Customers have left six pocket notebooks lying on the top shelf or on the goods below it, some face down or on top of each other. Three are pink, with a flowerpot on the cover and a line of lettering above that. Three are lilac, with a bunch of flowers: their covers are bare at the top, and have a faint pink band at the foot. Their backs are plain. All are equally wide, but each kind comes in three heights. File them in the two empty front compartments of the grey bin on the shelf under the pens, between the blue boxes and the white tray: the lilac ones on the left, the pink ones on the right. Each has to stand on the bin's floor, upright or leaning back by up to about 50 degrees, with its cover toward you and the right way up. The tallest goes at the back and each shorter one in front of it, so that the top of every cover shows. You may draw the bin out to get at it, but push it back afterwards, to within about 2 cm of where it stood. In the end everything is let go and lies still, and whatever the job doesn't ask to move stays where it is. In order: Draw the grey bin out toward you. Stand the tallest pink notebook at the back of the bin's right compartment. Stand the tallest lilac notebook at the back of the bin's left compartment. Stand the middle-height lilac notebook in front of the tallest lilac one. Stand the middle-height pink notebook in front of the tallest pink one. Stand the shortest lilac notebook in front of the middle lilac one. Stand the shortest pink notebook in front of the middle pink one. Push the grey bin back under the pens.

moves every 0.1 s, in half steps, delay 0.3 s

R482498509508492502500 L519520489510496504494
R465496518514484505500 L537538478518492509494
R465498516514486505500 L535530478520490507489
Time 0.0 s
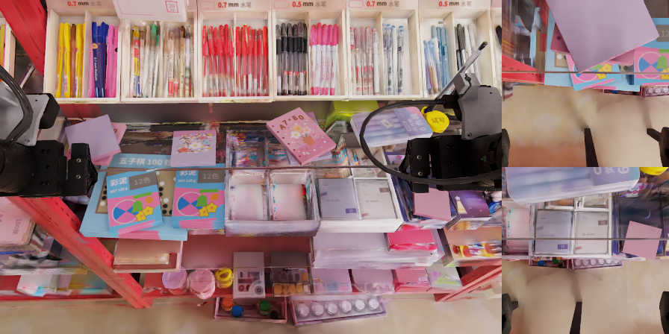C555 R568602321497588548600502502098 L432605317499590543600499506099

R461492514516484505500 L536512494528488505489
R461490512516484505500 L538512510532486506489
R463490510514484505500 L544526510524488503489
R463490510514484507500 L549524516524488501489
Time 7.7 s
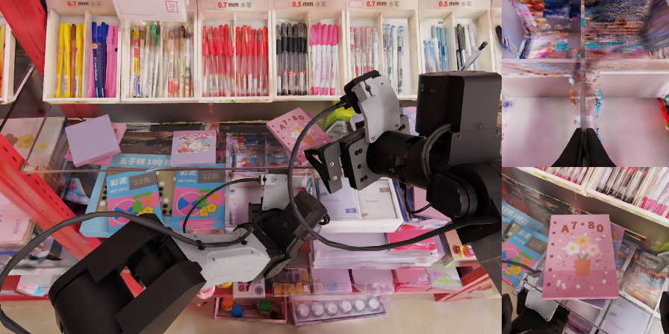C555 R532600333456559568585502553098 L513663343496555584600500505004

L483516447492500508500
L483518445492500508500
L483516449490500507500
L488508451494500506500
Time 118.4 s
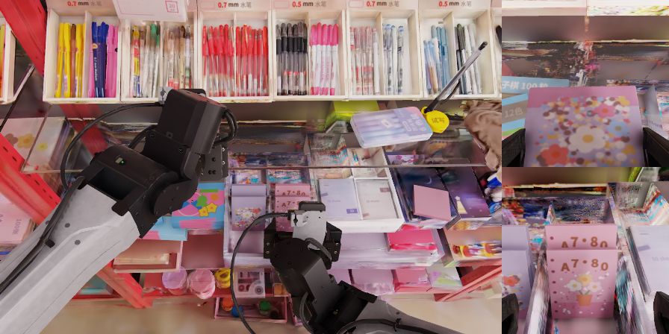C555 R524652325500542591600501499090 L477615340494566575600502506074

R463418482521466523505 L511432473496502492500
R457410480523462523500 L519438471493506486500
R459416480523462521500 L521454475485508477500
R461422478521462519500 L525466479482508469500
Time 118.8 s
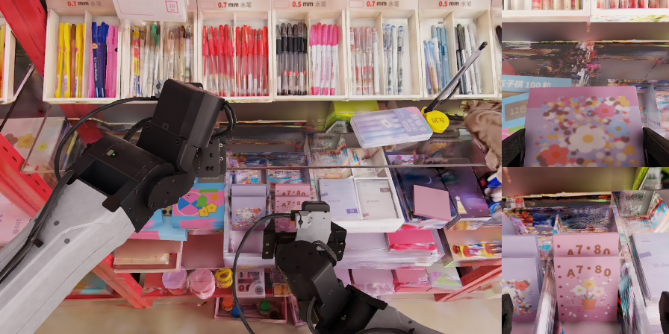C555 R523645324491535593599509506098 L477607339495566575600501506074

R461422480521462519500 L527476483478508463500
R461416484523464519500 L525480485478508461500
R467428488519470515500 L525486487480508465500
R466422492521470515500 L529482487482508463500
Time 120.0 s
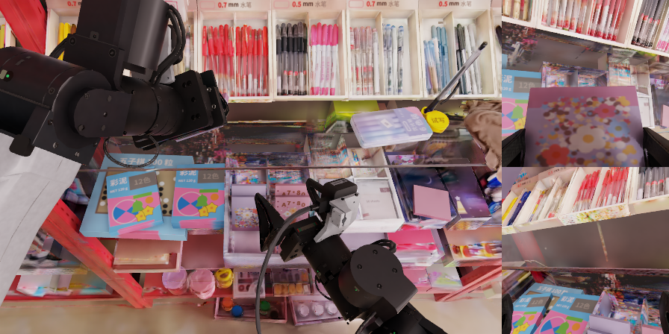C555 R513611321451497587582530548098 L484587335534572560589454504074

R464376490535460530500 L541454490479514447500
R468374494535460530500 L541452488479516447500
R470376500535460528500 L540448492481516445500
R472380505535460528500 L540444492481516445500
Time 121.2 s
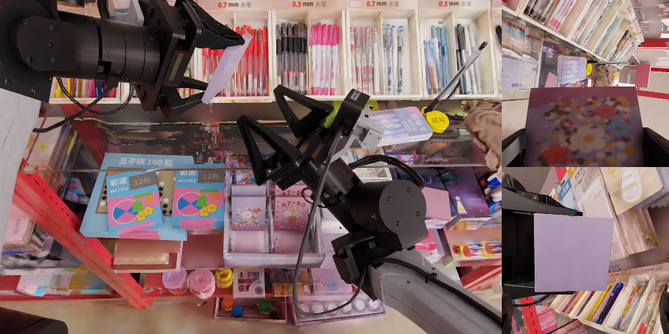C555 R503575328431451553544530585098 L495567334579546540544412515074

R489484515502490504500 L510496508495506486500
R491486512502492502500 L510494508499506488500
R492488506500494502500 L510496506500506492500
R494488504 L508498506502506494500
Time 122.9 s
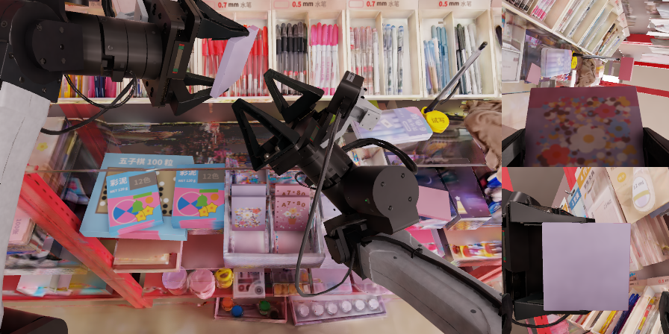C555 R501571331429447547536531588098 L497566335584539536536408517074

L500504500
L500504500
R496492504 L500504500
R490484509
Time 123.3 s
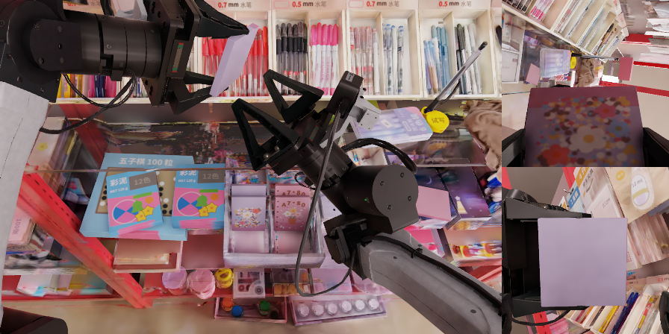C555 R501571331429448548536531588098 L497566335584539536536408517074

R483478513500498502500
R479482517
R483496513
R488506509
R496508508
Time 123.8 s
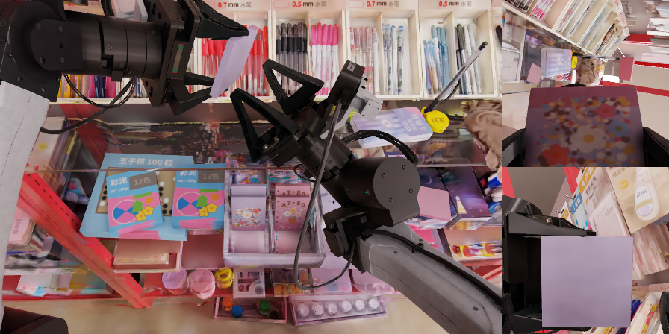C555 R500567332430446546535530589098 L497566335584540536536408517074

R496508506
R489502511
R483496517
R477488519
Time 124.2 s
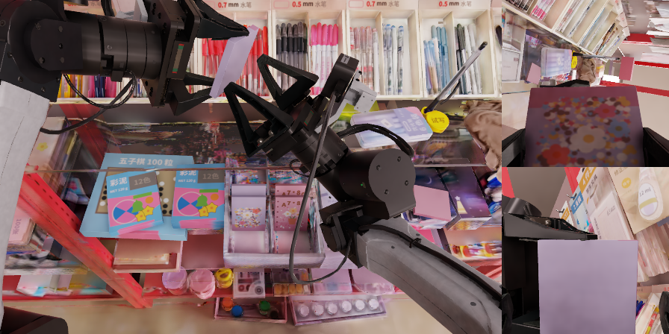C555 R499567332429447546535531589098 L497566335584540536536408517074

R477486519
R485492513
R492500510
R498506508
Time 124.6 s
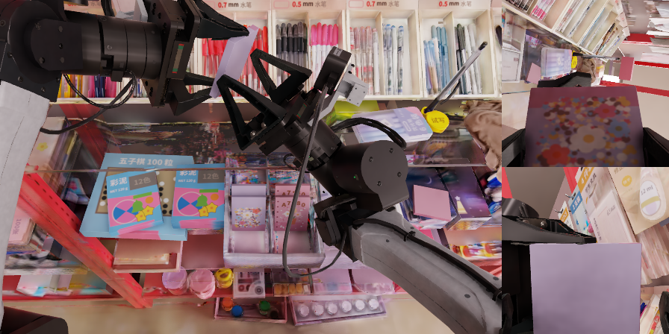C555 R496565334429447546534532589098 L497566335584540536536408517074

R498506506
R498506504
R498504504
R498504504
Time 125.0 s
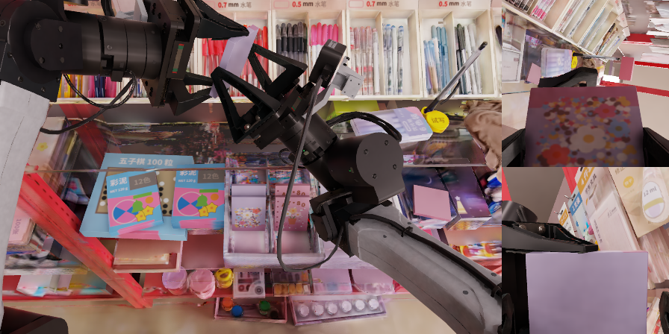C555 R495564335429447547534532588098 L497566335584540536536408517074

R498504502
hold
hold
hold
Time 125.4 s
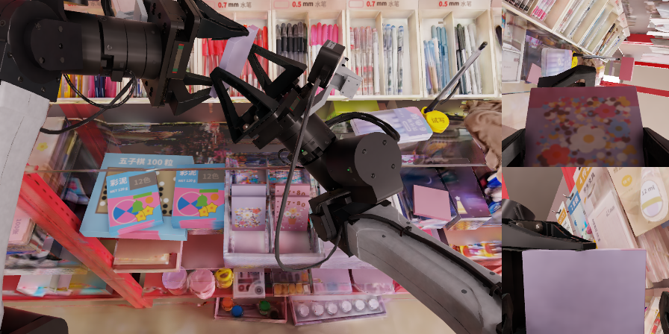C555 R495565336429447547535532588098 L497566335584540536536408517074

hold
R500500500500500502494
R500500500500500502494
R500500500500500502489
R500500498500500502489
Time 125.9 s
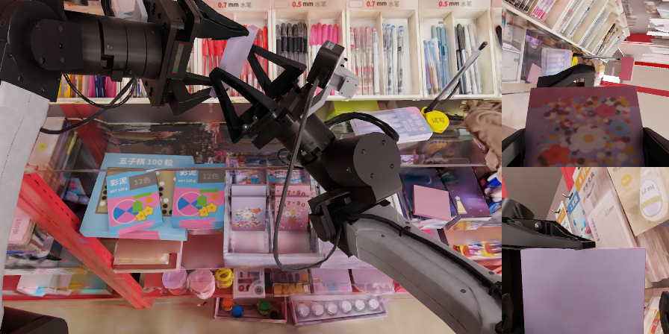C555 R495565336430447548536532588096 L497566335584540536536408517074

R502500498500500502489
R502500498500498502489
R502500498500498500489
R500500498500498500489
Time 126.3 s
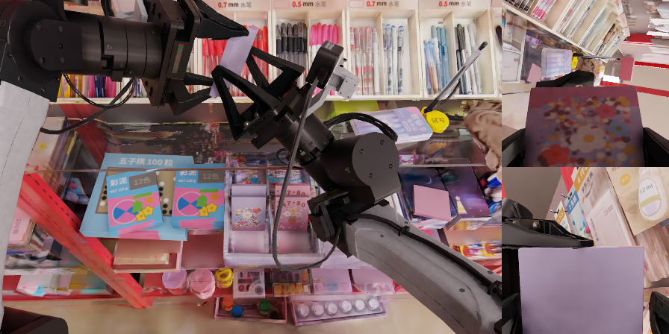C555 R495565336430447548536532588081 L497566335584540536536408517074

R500502500500498500489
R500502500500498500494
R500502500500498500494
R500502498500498500494 L500500500500500498525
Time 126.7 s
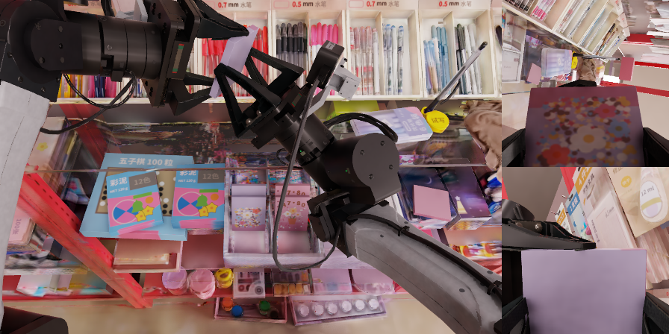C555 R495564336430447548536532588072 L497566335584540536536408517074

R498502498500498500504 L500500500500500498525
L500500500498500498515
hold
hold
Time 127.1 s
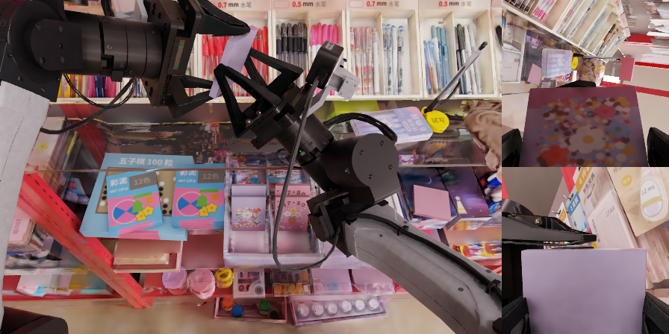C555 R494565336430446547535532588072 L497566336584540536536408517097

hold
L483480485506504496500
L465458474516506495500
L458448468520508495500
R500516496484494495500 L450466453527504489500
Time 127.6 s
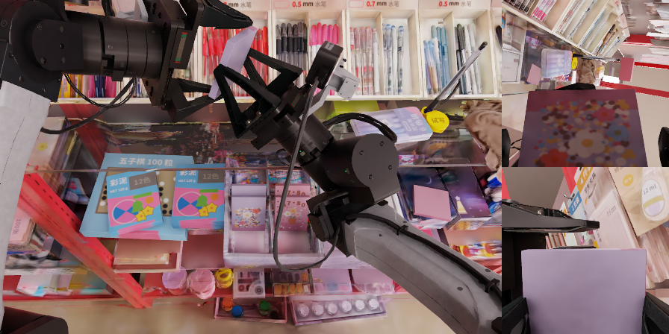C555 R494565335430446547534532588072 L496566336585539536535408517098

R500530492470488491500 L449492443529502485500
R499542488457480486500 L451526441533498484500
R503538482453478486500 L458522452545496484500
R503526488464484490500 L479502473541500490500
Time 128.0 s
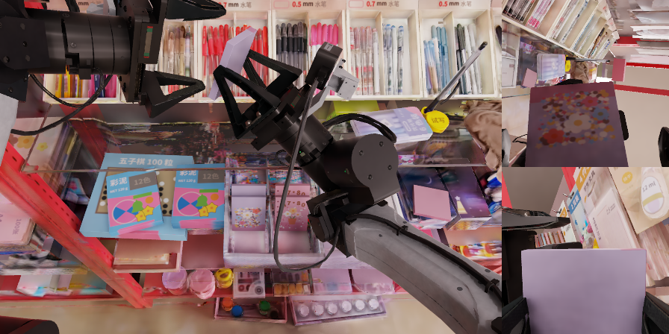C555 R494567336428450548533536587072 L487566332586534539531406514098

R499536490460482490500 L491488488548502496500
R497546490455480488500 L498484496556502503500
R501546486449476485500 L496504492558500507500
R503540478449474485500 L497500490564498509500
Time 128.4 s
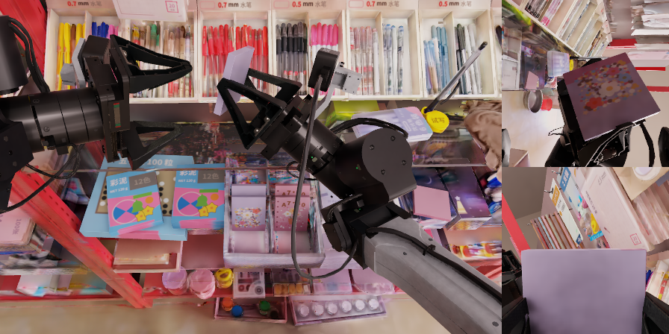C555 R494571333421462549527550582072 L482571325586522546525403500098

R501532474449474487500 L495492490570496509500
R499526474449474487500 L495490490572496510500
R499516474450474490500 L495490490572496512500
R501510474452474490500 L494486492574494512500
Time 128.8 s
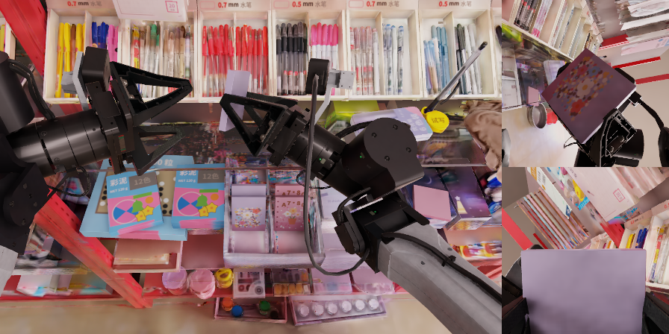C555 R495580332414481548524568569072 L482577323586513549526406479098

R501510472452474490500 L497490490572496512500
R501510472450474490500 L499494488569496513500
R501512472450474490500 L506494490565500513500
R501514472448472489500 L514492491565504515500
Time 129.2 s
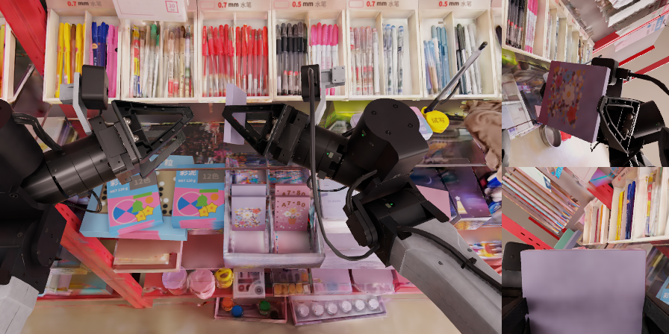C555 R495585330409498541521583552072 L481581321586502552529416454098

R501520474446472489500 L518490493565506517500
R501520472446472489500 L518494495563506519500
R504516468448472489500 L520498497563506519500
R504512466448472491500 L520498495561504519500
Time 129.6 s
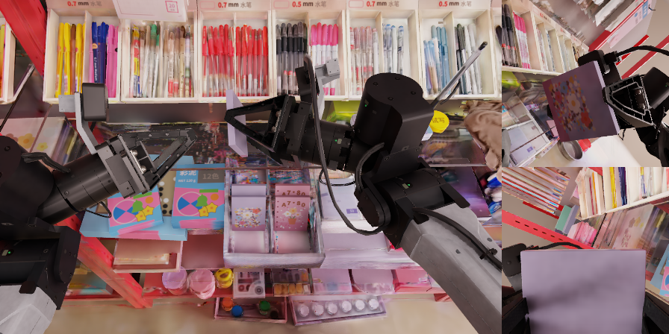C555 R495587328405511529520592533072 L482583320587493550533433434098

R503506470464478494500 L514496495547502514500
R503506470466478494500 L514494495545502512500
R504504468464478494500 L514498497547502512500
R503494474472480497500 L514504501539502512500
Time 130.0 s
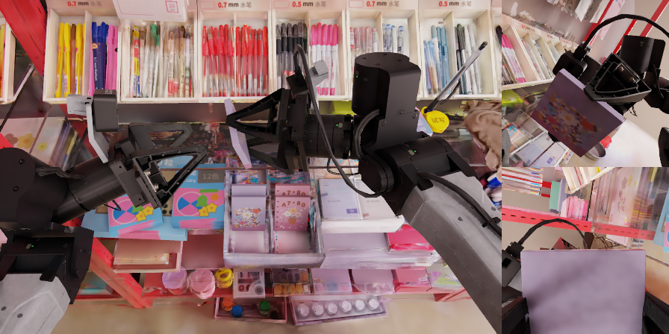C555 R495591327403521515522597510072 L485585320589489544535454418098

R501494480476480495500 L510506502537502512500
R497496482476480495500 L508504502537500512500
R497492486484482497500 L506504502530500507500
R501492480490488499500 L506504502518498505500
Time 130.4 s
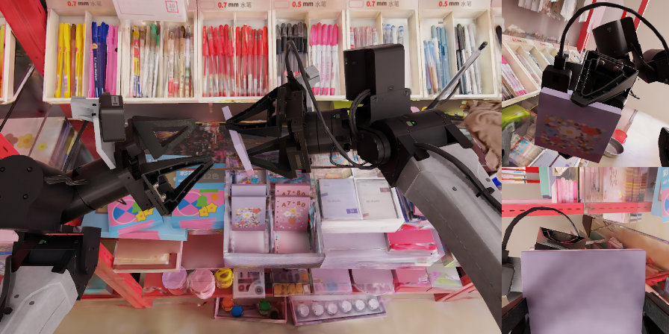C555 R495593325404526504526596496072 L486585320591486540535471411098

R503490476496490502500 L504500500512498503500
R503480478502492504500 L504498500508498502500
R501478482504492506500 L504498500
R501476486504494506500 L504500502
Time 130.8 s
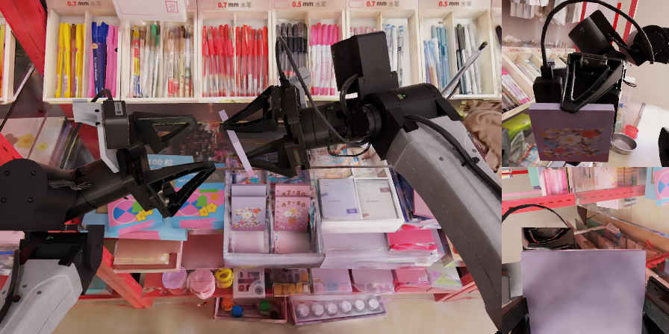C555 R494595325405530498530595489072 L486586320591485538536482408098

R501478488504494506500
R500484492504496504500
R502490494 L500500504
R502496498 L500500504
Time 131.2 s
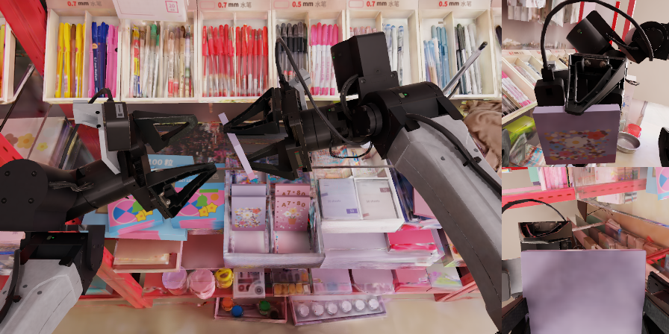C555 R494593324404528495529595490072 L487586320591485538535485408098

L498500504
hold
hold
hold
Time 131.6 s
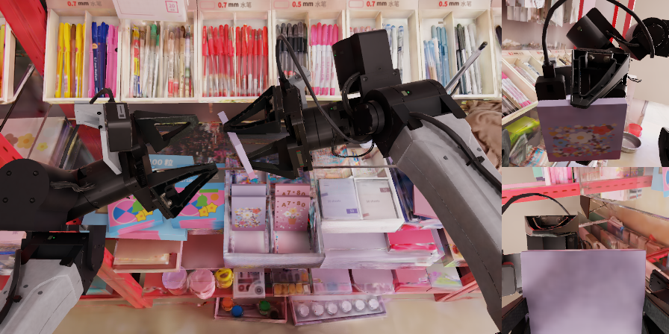C555 R495592323404527494528596491072 L487586320591485538536485408098

hold
L510498506498498498500
L519498513
L527496513
L527494517500496500500
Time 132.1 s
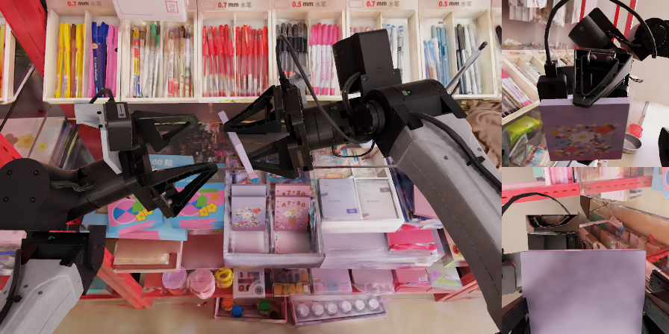C555 R495592323404527494528596491072 L487586321591485539536484408098

L517490517
L515488517
L515488515
L517488513
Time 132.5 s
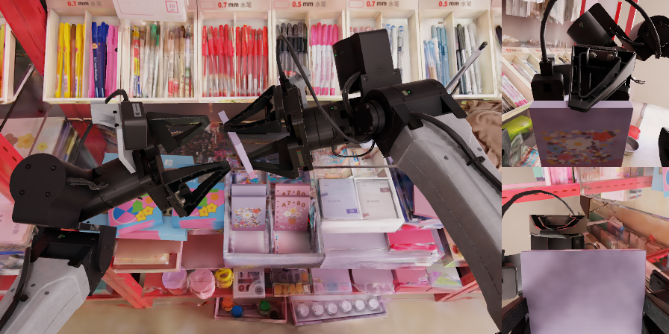C555 R495592323404527494528596491072 L492586321591485539536482409098

L517486513
L517486513
L517486511504500502500
L514488509
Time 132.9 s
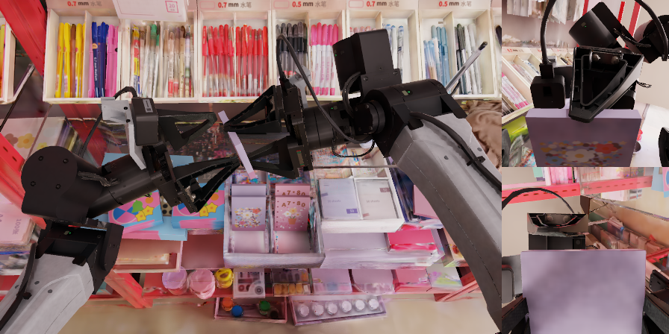C555 R495592323404527494528596491072 L494586323590485540537481409098

L508488506
L504488504
L504488504
L504488502506502500500
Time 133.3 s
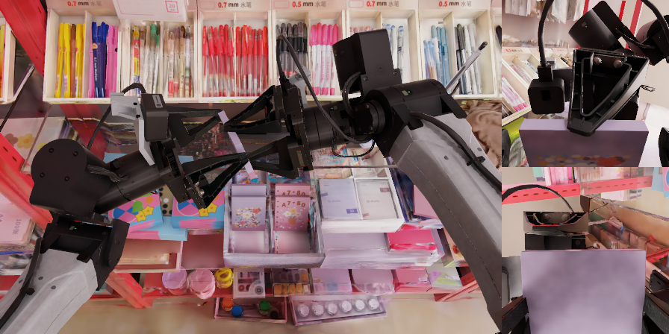C555 R495592323404527494528596491072 L496586324590486540538481409098

L504490502
L502494500
L502494498
L500492496
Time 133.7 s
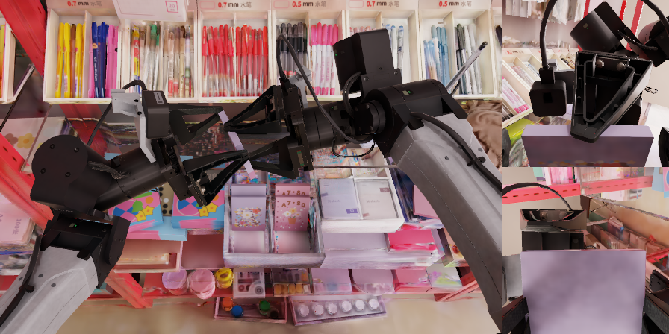C555 R495592323404527494527596492072 L496585325590486541538482409098

L500494496
L500496496
hold
hold
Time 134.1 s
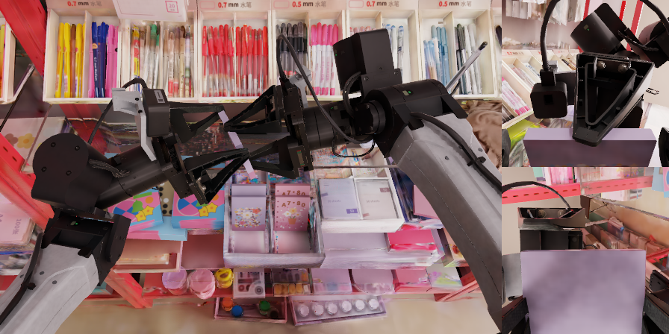C555 R495592323404527494527596492072 L496585325590485540538483409098

hold
hold
hold
L500500500500500500494
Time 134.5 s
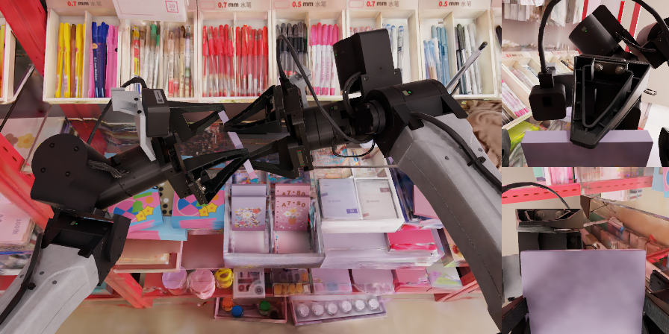C555 R495592323404527494527596492072 L496584324591485540537484409098

L500500500500500500494
L500500500500500500489
L500500500500500500489
L500500500500500500489
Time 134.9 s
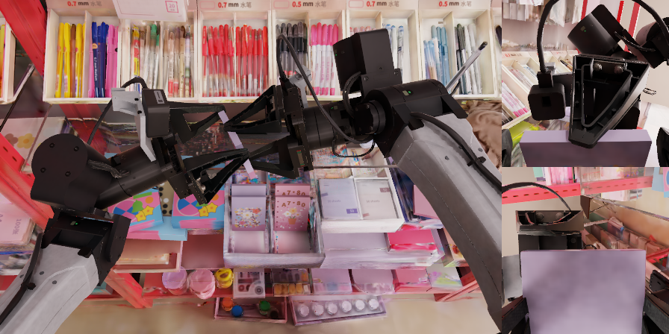C555 R495592323404527495527596492072 L496584324591485539537484409092

L500500500500500500489
L500500500500500500489
L500500502500500500489
L500500502500500500489
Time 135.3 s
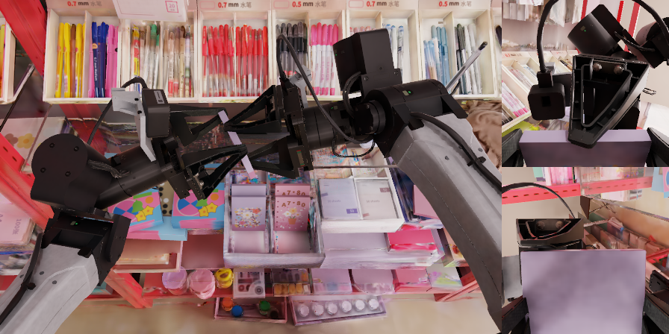C555 R495592323404527495528596492072 L497584324591485539537484408075

L498500502500500500494
L500500502498500500494
R500500498500500500527 L500500502498500500494
R500500498500500500527 L500500500500500500504
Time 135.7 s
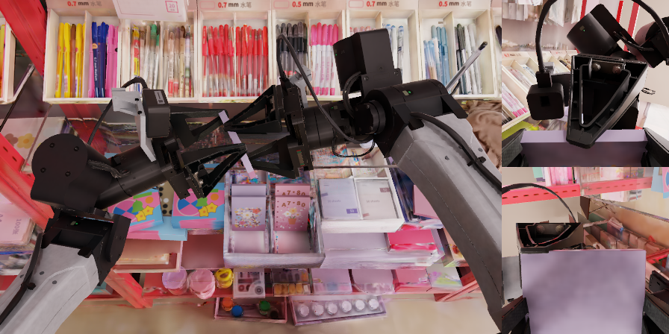C555 R495592323404527495528596492072 L497584324591485539537484408073

R500500500500500500517
hold
hold
hold
